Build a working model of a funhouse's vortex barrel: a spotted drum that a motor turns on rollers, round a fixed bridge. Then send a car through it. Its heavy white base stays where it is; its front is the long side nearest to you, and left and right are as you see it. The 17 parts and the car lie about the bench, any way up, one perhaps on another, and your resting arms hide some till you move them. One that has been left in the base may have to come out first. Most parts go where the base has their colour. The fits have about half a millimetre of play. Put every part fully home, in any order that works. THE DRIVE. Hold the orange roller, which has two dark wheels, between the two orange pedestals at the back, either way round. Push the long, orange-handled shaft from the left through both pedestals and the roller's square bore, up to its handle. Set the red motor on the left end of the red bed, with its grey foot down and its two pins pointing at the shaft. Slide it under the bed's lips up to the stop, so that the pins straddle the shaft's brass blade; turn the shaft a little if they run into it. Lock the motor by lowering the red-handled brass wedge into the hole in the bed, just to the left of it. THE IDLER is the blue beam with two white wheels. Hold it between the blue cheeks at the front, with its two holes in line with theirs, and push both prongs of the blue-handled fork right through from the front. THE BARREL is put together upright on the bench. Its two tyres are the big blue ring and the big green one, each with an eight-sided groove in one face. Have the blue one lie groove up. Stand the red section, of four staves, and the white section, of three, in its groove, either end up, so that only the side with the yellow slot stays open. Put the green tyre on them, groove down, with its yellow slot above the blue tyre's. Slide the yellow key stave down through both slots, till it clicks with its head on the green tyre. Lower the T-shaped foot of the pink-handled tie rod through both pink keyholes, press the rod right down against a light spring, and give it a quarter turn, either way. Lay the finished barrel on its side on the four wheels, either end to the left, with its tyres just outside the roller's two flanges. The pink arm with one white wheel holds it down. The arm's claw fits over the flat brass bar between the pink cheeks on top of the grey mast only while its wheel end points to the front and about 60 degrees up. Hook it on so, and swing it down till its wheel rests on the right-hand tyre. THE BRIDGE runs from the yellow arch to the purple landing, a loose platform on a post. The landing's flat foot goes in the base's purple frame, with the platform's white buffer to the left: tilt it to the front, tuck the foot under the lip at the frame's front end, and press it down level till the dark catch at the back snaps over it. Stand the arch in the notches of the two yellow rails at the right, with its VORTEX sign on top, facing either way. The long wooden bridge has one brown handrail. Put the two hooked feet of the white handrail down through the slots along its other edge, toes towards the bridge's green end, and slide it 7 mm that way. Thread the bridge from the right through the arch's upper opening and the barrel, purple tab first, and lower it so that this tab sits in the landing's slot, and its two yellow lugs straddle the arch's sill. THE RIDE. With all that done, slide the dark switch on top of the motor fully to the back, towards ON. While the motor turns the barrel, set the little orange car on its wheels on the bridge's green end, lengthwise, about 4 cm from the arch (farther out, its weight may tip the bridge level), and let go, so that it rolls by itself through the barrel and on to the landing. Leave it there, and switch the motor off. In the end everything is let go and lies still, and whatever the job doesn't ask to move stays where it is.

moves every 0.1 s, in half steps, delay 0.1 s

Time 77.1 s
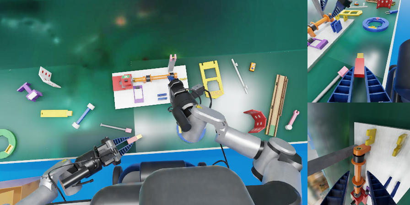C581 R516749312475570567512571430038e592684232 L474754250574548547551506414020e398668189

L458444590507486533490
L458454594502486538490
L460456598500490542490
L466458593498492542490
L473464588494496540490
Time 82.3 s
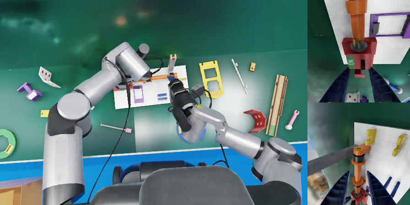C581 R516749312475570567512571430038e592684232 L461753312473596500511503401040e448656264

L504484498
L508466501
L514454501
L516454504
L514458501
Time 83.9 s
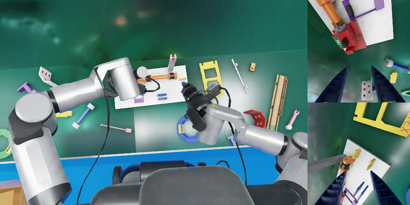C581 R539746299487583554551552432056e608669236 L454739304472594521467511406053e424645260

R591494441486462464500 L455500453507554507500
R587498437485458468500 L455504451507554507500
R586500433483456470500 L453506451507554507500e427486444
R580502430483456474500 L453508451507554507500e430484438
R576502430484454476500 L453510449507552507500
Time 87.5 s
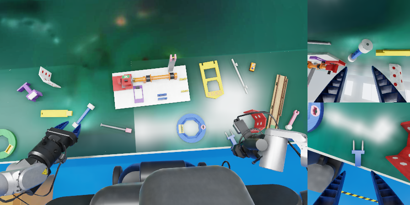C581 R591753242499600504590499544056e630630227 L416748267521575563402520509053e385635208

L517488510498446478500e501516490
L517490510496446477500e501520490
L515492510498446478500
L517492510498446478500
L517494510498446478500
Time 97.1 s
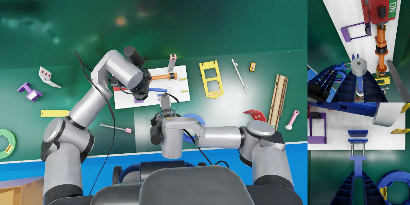C581 R512756274496594535599500511016e579682246 L497741298525597500498501600012e438677249

L533548475500478498490
L516544486500488500490
Re499492510 L509536491
Re499492510 L502520498
L500508498
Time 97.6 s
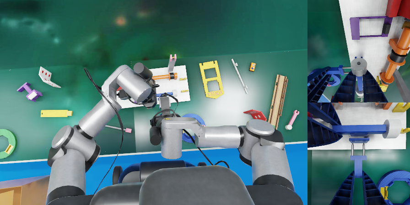C581 R512756274496594535599500511016e579681246 L502750295526597503488500599012e441682244

R504502502
R504502502
R504500502
R504500500
R504500500
R504500500
R504500500
R504500502
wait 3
L500502500
L500506500
L500508498
L500510496
L500508498500500502490
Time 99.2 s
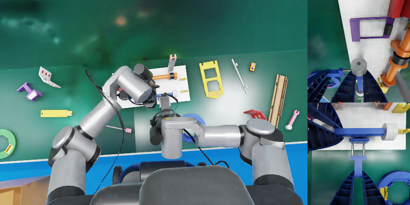C581 R512756274496594535599500512016e579681247 L502752295526597503488500599012e441682243

L500508498
L500508500e493492507
L500508500e493492507
L494508499
L496506500
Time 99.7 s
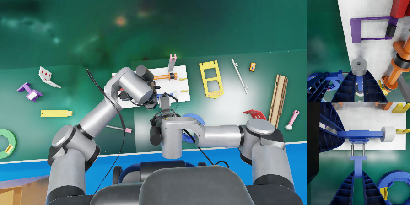C581 R512756274496594535599500512016e579681247 L502754294525597503488500599012e441682244

L498508500
L498510500
L500508500
L500506500
L500508500
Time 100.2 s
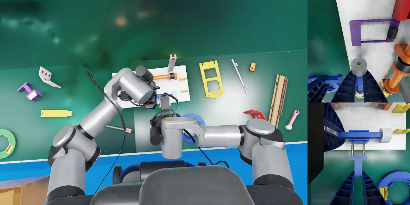C581 R512756274496594535599500512016e579681247 L502756295525597503488500599012e441682244

L498506500
Le493494505
Le493492507
hold
hold
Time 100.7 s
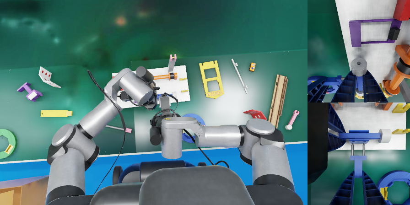C581 R512756274496594535599500512016e579681247 L502757294525597503488500599012e441682244

hold
R502502500
L498498500
R504502500
R504502502
R501502506
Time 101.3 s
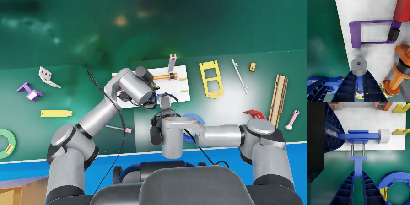C581 R512757275496594535599500511016e579681247 L502757294525597503488500599012e441682244

R499502508
R499500508
R497500506
R497500508
R499500508
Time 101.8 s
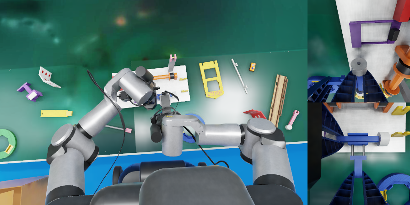C581 R512757276496594535599500512016e579680247 L502757294525597503488500599012e441681244

R499500508 Le493492507
R499500510 Le493492507
R499500506
hold
hold
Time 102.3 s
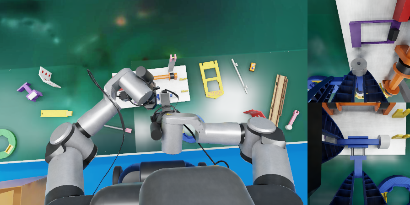C581 R512757278496594535599500512016e579680248 L502757294525597503488500599012e440680245

hold
L500500500500500500522
R500500502 L500500500500500500522
R500500504 L500500500500500500517
R500498504
R500498504498500500490 L498492500
L496482500
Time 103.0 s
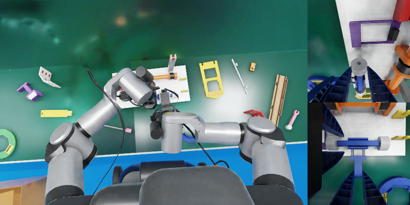C581 R512757278496594534599500512016e579680248 L502757294525597503488500599033e439680245

L490464501
L488450501
L488450503
L490454503
L494474503
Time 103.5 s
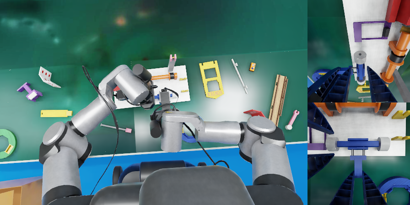C581 R512757279496594534599500512016e579680249 L499746294525597503488500599033e435678246

L500492504
hold
hold
R500500504
R499500506
R499500508
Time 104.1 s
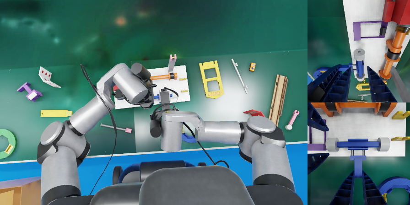C581 R512757279496594534599500512016e578680249 L499745294525597503488500599033e435678246

R499500510
R499500510
R499500510
R499500510
R499500508
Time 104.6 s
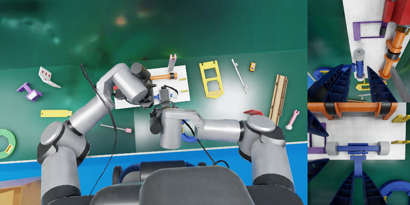C581 R512757281496594534599500512016e578679249 L499745294525597503488500599033e435678246

R500500504
hold
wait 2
R500500502500500500522
R500500502500500500522
R498500500500500500517
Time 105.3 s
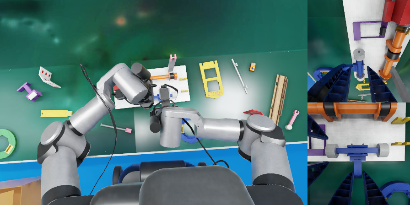C581 R512757282496594534599500511027e578679250 L499745294525597503488500599033e435678246

R496500496
R497492492
R495484487
R496468483
R498458482
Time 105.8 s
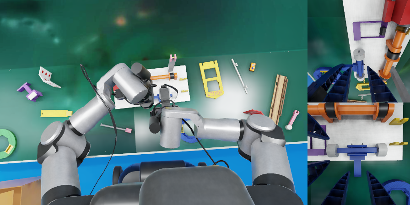C581 R512754281497594534599499511036e578679250 L499745294525597503488500599033e435678246

R500458484
R500462484
R499478490
R499492494
R500500496
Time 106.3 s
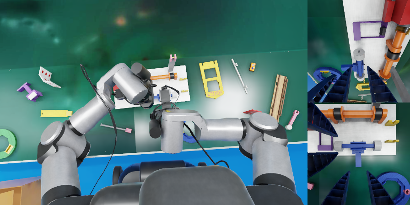C581 R512746279497594534599499511036e580677251 L499745294525597503488500599033e434677246

hold
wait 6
R526498485498500502500 L470502497503504508518
R549496471496502502500 L440506496506510517518
R582492462494504501500 L402512494509516529527
R598486462494504501500 L384514492510520535519
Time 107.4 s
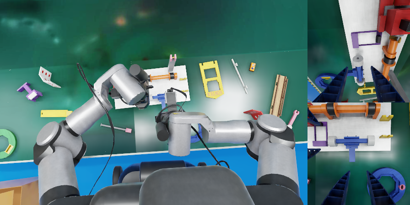C581 R521745274495595532599501511036e589674248 L488745294514599506495495600058e429676245

R612480486 L370514492512524537528
R612474508498502502500e609428473 L364516492514524540519
R606466547e592416486 L360516489514524542510
R595464576504500498500 L363516488512524541500
R574462598508500497500 L361516487514524542500
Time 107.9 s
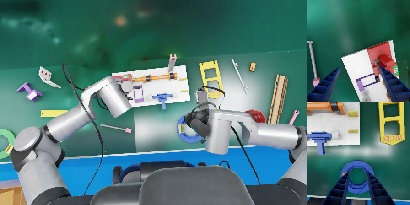C581 R547738278494595529599503510036e611660244 L453748293481596520521484597086e416671240

R561464605508500497500 L361516485514524540500
R543468593508498497500 L363516484512524539500
R534472578506500497500 L363516486512524541500e455492447
R514484542 L365516486512524541500e460494443
R508492519 L365518482510522539500
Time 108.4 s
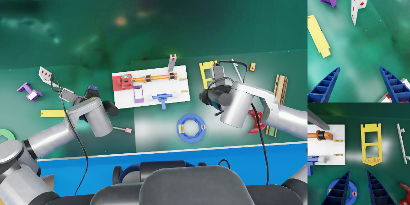C581 R557732297496594533599500512036e616650245 L422751293457582538545483587086e404667231

L361516483510524539500
L361514483512524541500
L367516480510522539500
L375516481508520537500e489510451
L397512485507516531500e496514459
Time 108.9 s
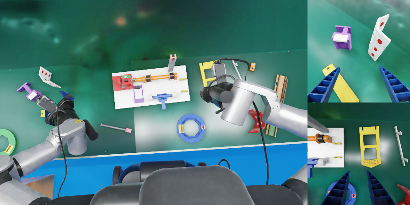C581 R557731298496594534599500511036e616650245 L388754291442557558568493573086e397665220

L417512483506512523500
L461508492503508510500
L487506491
L502502498
hold
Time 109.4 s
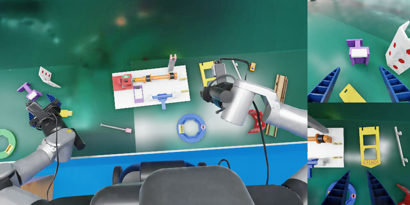C581 R557731298496594534599500511036e616650245 L374755289440547565573500568086e397667215

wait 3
L491508509500500502493
L480516520500500502493
L475518528502500500488
L475516530502500500491
L479514526502500500495
L482512522
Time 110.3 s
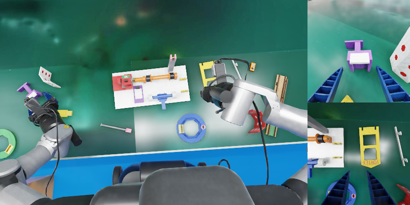C581 R557731298496594534599500511036e616650245 L369760295440546565574500568072e400670218

L486508515
L491504511
L497502508500500500484
L500500504500500500484
L500500502500500500460
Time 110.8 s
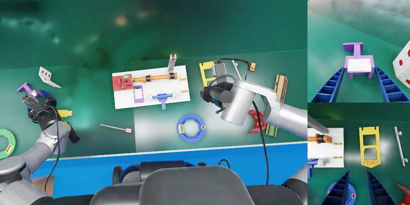C581 R557731298496594534599500511036e616650245 L367761297440546565574500568057e402672219

L500500502500498500460
L500500502500498500460
L502500500500500500460
L500500500500500500460
hold
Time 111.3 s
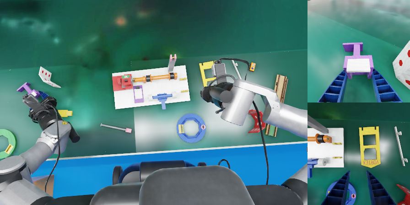C581 R557731298496594534599500511036e616650245 L367761297440546565573500568045e401671219

L502486500
L504472498
L517456490499496492490
L534450481497494486490
L563446472497492476490
L584448463495490469490
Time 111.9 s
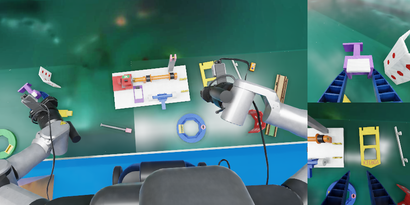C581 R557731298496594534599500511036e616650245 L376752293443554562571494571045e395662217

L602452462496490465490
L611458461494490461490e480464478
L617460462492490459490e486472480
L614460464492488457490
L617462474494488457490
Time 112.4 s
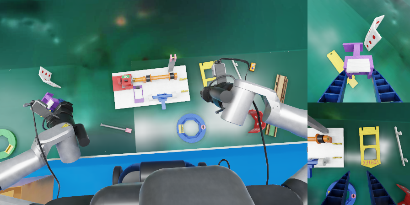C581 R557731298496594534599500511036e616650245 L402742284459574553559478577045e390653213

L619464480492488457490
L623464493493486453490
L622464503493486453490
L625468517493486451490
L628470527493486449490e516530520
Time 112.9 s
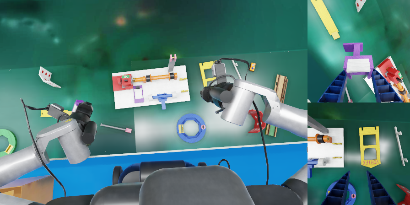C581 R557731298496594534599500511036e616650245 L437734279492591541533464587045e390652217

L624472541493486449490e522538522
L622476547493486447490
L615482556493484447490
L612486562491484449490
L594500560492486457490
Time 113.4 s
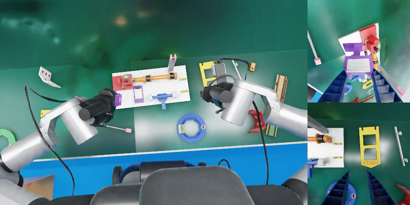C581 R557731298496594534599500511036e616650245 L466730289527590535505462592045e396660223

L579512555494490463490
L553528536495492475490
L534536524498494484490
L517538508499498492490
L504538498
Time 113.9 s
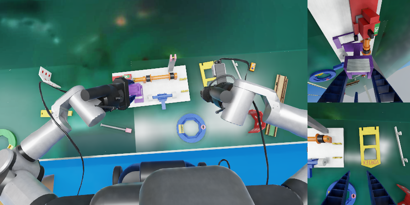C581 R557731298496594534599500511036e616650245 L482736299546582535489466594045e404670227

L500522498
L500508500
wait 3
L500502500
L500506500
L500510498
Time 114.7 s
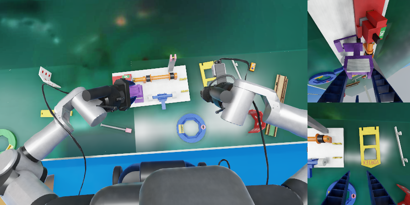C581 R557731298496594534599500511036e616650245 L482739299546582535489466594045e406672227

L500514496
L500514496
L500512498
L500508496498500500490
L501508494494500499490
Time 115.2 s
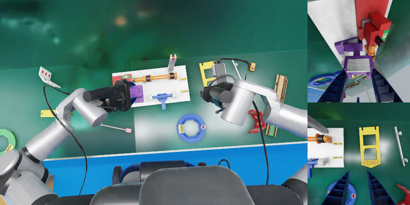C581 R557731298496594534599500511036e616650245 L482741299546581535489466594045e406673227

L501508494490500499490
L501508494486500501490
L500510496484500500490
L501502508488500499490
L499502508488500499490
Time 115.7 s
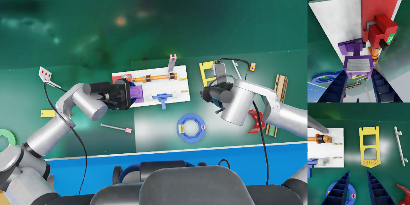C581 R557731298496594534599500511036e616650245 L481743299547584526489477597045e408672231

L499504508486500499490
L499504508486500499490
L499504508486500499490
L499504508486500499490
L499504508486498499490
